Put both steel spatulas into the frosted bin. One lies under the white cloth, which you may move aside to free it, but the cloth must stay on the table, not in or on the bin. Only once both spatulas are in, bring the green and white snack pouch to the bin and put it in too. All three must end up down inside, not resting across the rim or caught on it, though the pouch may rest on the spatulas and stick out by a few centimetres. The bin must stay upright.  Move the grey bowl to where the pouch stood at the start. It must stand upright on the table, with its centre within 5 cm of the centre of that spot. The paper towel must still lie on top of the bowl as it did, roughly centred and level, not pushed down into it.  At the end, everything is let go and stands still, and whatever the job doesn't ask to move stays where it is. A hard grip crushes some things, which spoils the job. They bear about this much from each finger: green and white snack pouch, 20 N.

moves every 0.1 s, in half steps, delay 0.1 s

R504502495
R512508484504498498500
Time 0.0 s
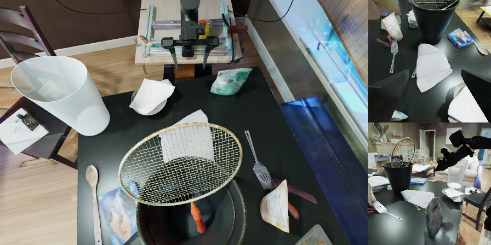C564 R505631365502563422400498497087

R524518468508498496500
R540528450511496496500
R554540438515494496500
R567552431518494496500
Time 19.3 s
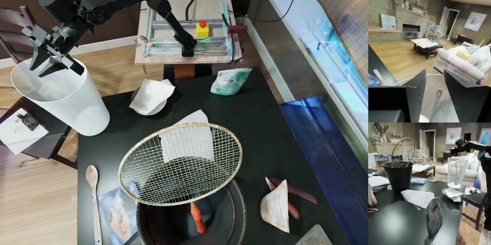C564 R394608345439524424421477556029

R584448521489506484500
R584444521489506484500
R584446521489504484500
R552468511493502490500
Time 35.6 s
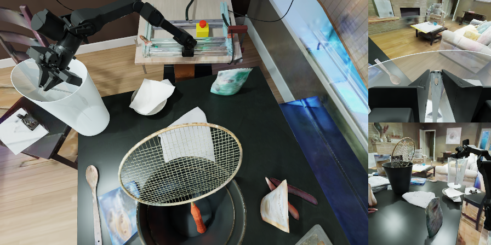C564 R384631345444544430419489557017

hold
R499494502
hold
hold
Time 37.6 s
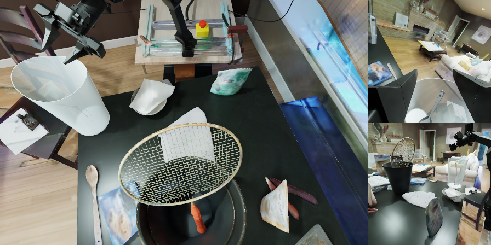C564 R415595348447524418418460542059

R593440523506500505500
R593436523506500505500
R555462514
R518486506
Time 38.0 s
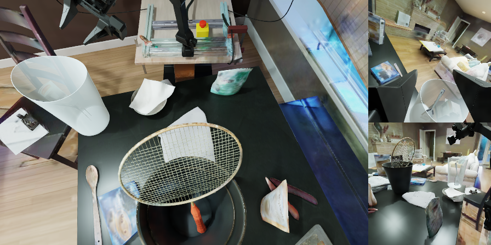C564 R433583352447525419419456539059

R497502498
R497504498
hold
hold
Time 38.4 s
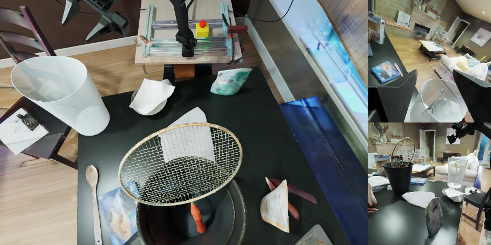C564 R433582352446526420420456539059

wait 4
R513508492503496500500
R543534473512484497500
R587570448526468495500
R629602435541452496500
R673630437550438497500
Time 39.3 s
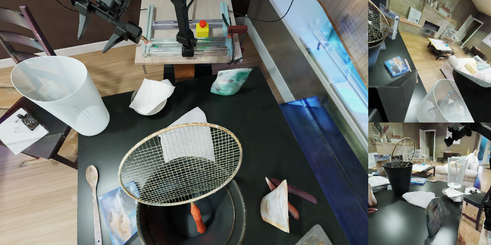C564 R445591346459536416414454522059

R711648453557426498500
R736652486560416500500
R755650524562408501500
R749646565562406504500
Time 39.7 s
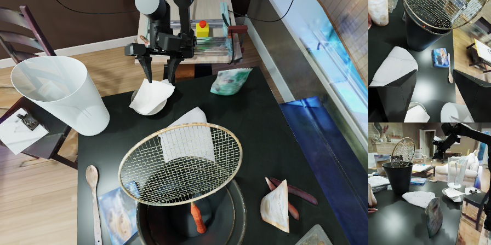C564 R489619340503568427420458457059

R731630602559406505500
R704610631555410504500
R670590643550418503500
R633570643543428503500
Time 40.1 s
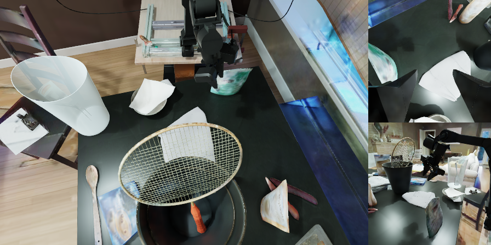C564 R533643362535590473466486407059

R596550628536440502500
R561532599528456503500
R534518561516474502500
R512508524507490500500
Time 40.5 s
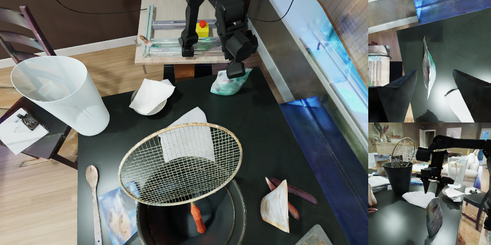C564 R551651385537592508504508400059

R502504504
hold
hold
hold
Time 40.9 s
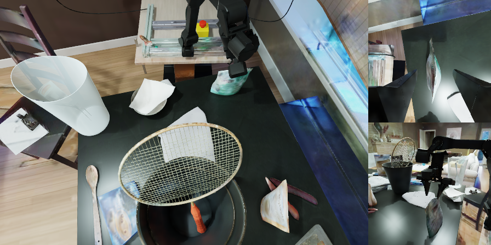C564 R552652387537592511506510401059

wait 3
R500510500502502501495
R500524500503500502495
R500530497502500501494
R498532499502500501494
R498526499500502503494
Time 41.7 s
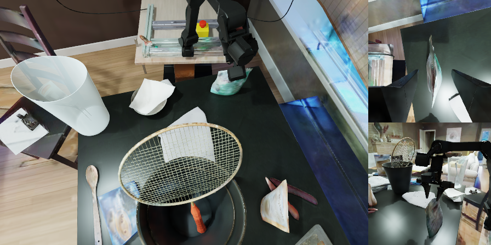C564 R552657387536592513505511401047

R500522500502500501496
R500522500502500501494
R500524500
R500522497502502501508
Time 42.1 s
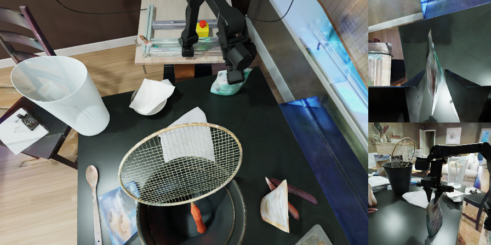C564 R552661387536592514505512401037

R500518500502500501495
R500516500
R500516500
R500508500502502501495
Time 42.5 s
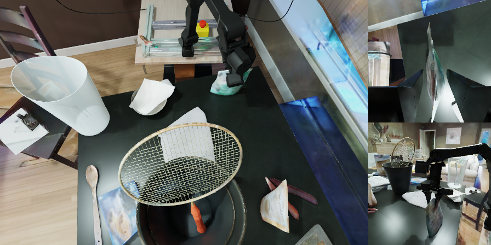C564 R552665387535593515505514401038

R500504500502500501495
R500500497500500500494
R501500498500500500494
R498500499500500500494
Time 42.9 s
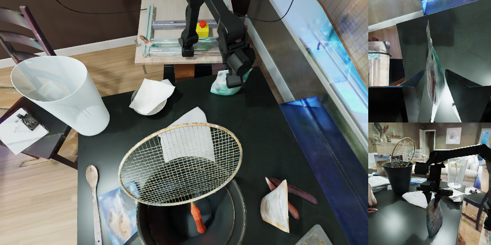C564 R552666387534593515505514401028

R500500500500500500494
R500498500500500500495
R500500500500500500494
hold
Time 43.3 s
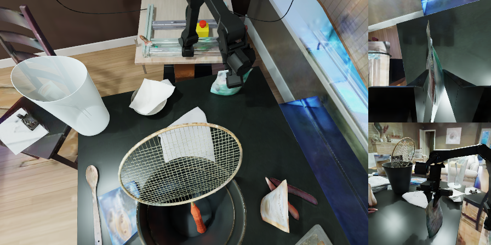C564 R552666387534593515505514401020

hold
hold
R500500500500500500495
R500500500500500500507
hold
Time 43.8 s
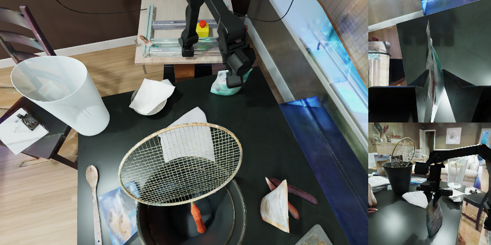C564 R552666387534593515505514401019

hold
hold
R500474500
R499448502
R500458500
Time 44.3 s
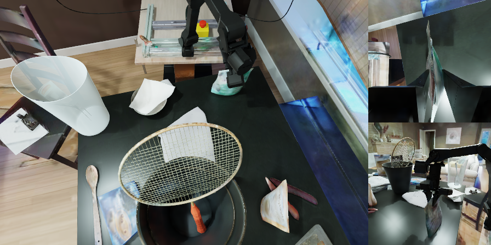C564 R552663386535593514505514401019

R500486500
hold
hold
hold
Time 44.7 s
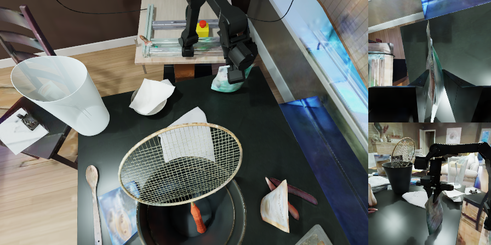C564 R552659387534593515505514401019

hold
R499500502499502502500
R498500499499510502500
R496502499499520502500
R496502499500528503500
R496500499499536504500
R496500499499540504500
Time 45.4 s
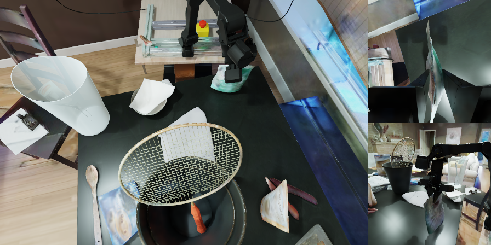C564 R551660387534593510490514401019

R493500500499546502500
R493502500500548500500
R493500500500548497500
R494500498500548497500
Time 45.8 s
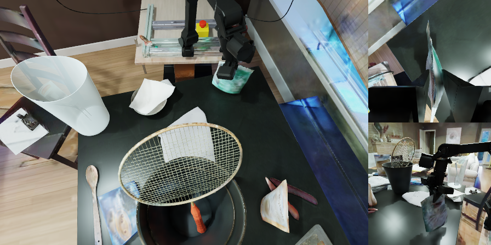C564 R550660387534594498460513409019

R496498499501544496500
R496498499499540494500
R496498499499534494500
R496500499498526496500
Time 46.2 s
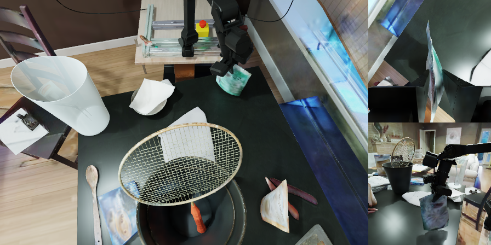C564 R549659387534593488435514425019

R497500500500516497500
hold
hold
hold
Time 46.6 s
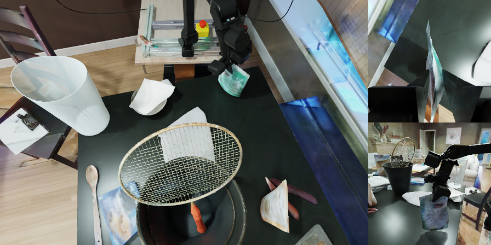C564 R549660387534593484428515432019

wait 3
R498508499
R500516500
R500518500
R500518500
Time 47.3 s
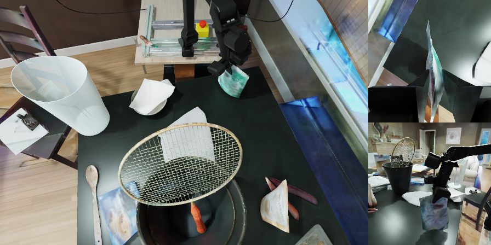C564 R549661387534593484428515432019

R498516499
R500514500
R500512500
R501510498
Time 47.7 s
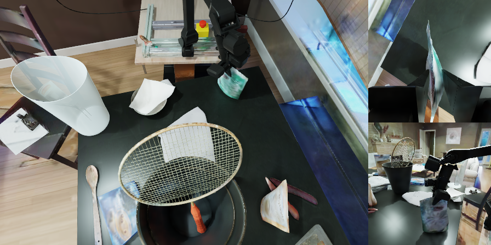C564 R549665387534593484428515432019

R500510500
R500508500
R500504500500498500524
R500502500499498502524
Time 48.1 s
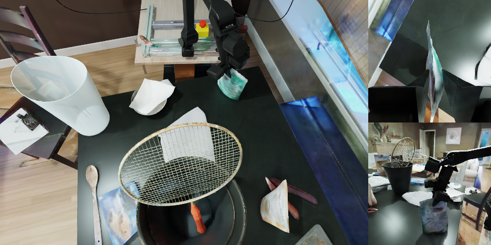C564 R549666386534593484428514432023

R499502502502500501514
hold
hold
hold
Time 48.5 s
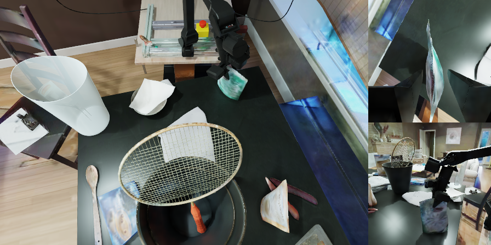C564 R548666387534593484429514431041

hold
R499498502487502490500
R498500503476504479500
R496500505469504474500
R498500503469504474500
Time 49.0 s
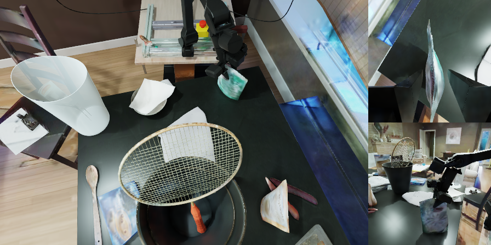C564 R548666387541587474429513431041

R496498505471504476500
R496498505471504476500
R496498505469504474500
R496498505470504473500
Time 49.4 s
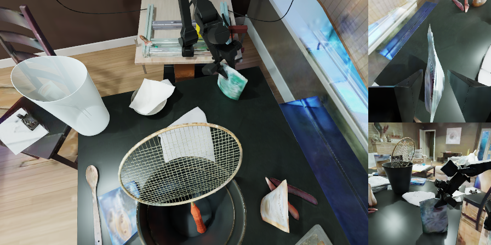C564 R548666388554571456429511431041

R496498505470504473500
R496498505469504474500
R498500503482504487500
R499498502494502495500
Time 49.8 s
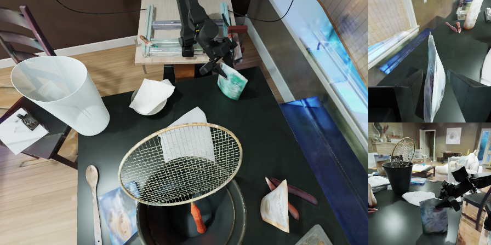C564 R547666388564550441428510431041

R500496500
hold
hold
hold
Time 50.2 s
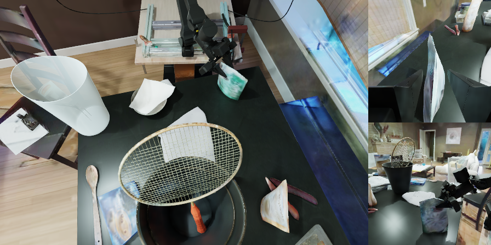C564 R547666389564549440428509431041

hold
R500500500500500500495
R500498500500500500495
R500500500500498500494
R500500500500498500494
R500498500500500500494
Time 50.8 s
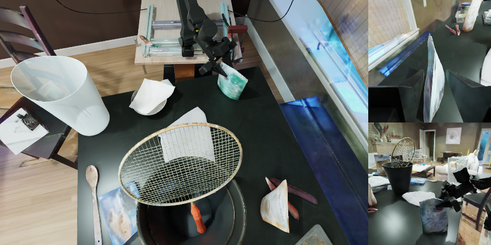C564 R547666389564549441428510431031

R500500500502500501494
R501500498500500500494
R500502500500500500494
R498500499500500500494
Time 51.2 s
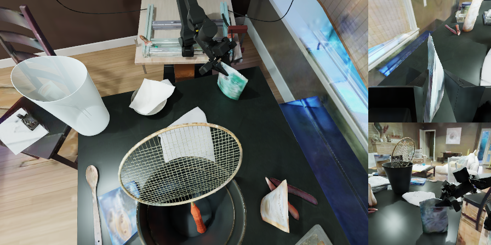C564 R547666389564549441428510431021

R500500500500500500495
R500500500500500500495
R500498500500500500494
R500500500500500500495
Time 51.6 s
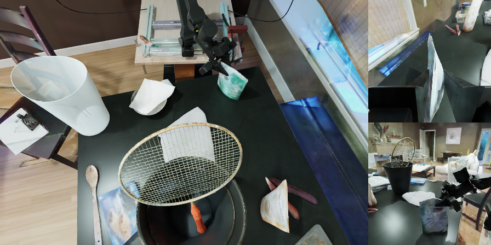C564 R547666389564549441428510431019

R500498500500500500495
R500502500500500500507
hold
R500454500
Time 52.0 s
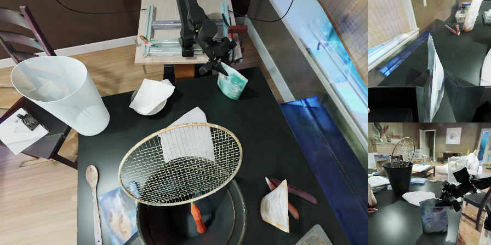C564 R547666389564549441428510431019

R500406500501500498500
R487382490497506498500
R476388482494514498500
R465396473490520497500
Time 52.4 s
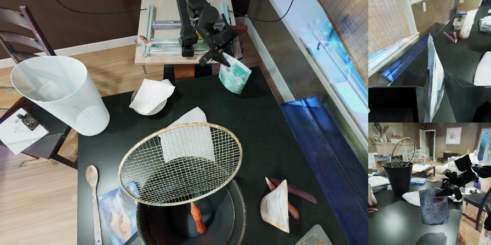C564 R545649387563548439427510432019

R457400465487524498500
R447402460484528498500
R449404461484530498500
R449404461484530498500
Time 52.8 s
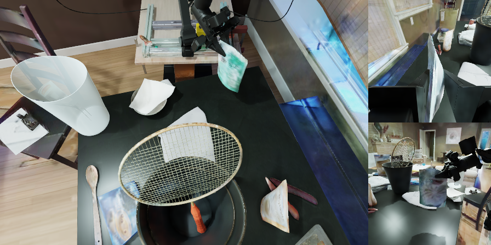C564 R537628380552540425417505445019

R449406461484528498500
R449404461484528498500
R449402461485528496500
R449402461485528496500
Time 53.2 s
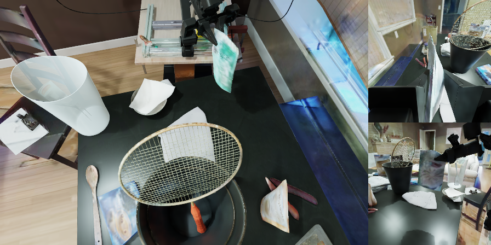C564 R527609372536530412407501462019

R447402460484528498500
R448402463482528497500
R448404463482530497500
R470442477491518498500
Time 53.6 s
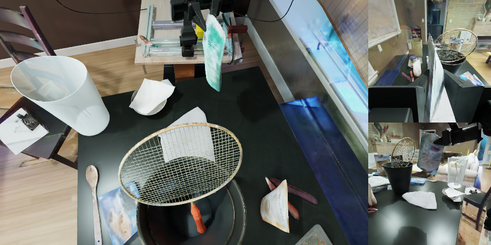C564 R517590364519520404402500481019

R490480493497506500500
hold
hold
hold
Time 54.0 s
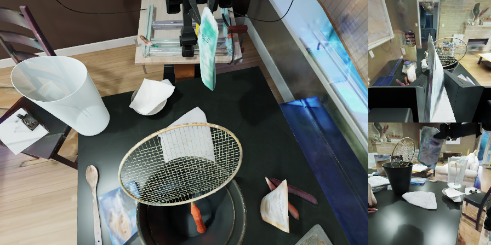C564 R514585362513517402401500486019

hold
R491498496500504500500
R466492482498512499500
R431480465497520498500
R393472452495532496500
R359466448494540495500
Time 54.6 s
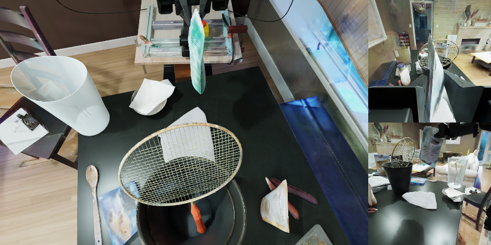C564 R504583357503516401400500497019

R328466453494546495500
R300466467492550497500
R282466486490554497500
R274472507490554497500
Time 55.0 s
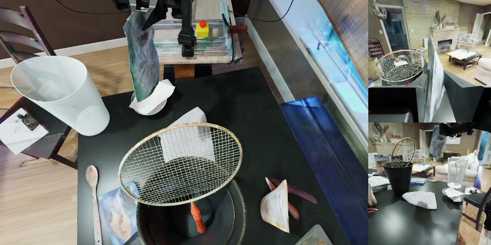C564 R468576348471511405404504529019

R276478531491552498500
R287484553490550500500
R312488563492544501500
R345492566493536500500
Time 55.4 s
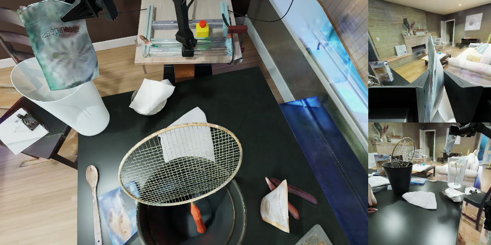C564 R424573355440506420421508560019

R384496558494528501500
R432500537497516500500
R472500514500506500500
R496498502
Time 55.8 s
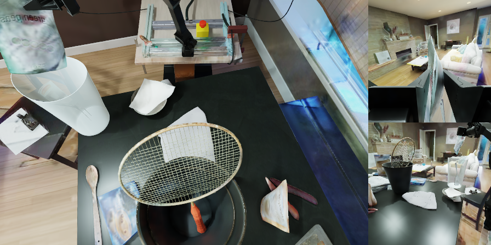C564 R403573365427504431432510573019

hold
hold
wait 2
R482532491508504496500
R440614473529512484500
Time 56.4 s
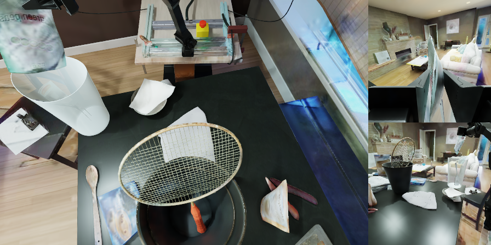C564 R403573365427504432432510573019

R404710458553522473500
R397768460571524466500
R421756478571520469500
R459670494550510480500
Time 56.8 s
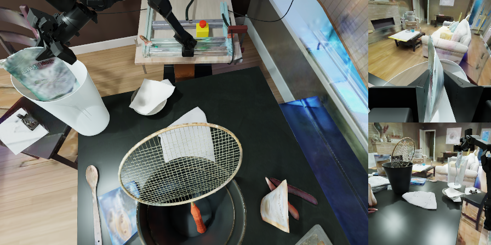C564 R387615358424541450442491581019

R484570501520504493500
R497510500
R499494502
hold
